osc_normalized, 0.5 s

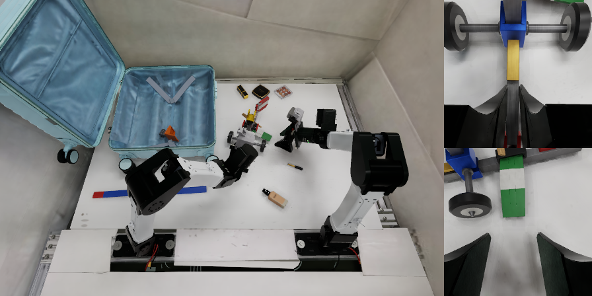R 401 -197 42, 41 81 -43, 87 -49 -8, 59. L 325 -35 27, 79 -27 -55, -33 -94 -1, 14. Camera -115 39 850, 51 0 -86, -1 -100 -1

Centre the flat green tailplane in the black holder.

[0.069, 0.115, -0.053, 0.039, -0.100, 0.016, 0.01, 0.000, 0.000, 0.000, -0.003, 0.001, 0.002, 1.00]
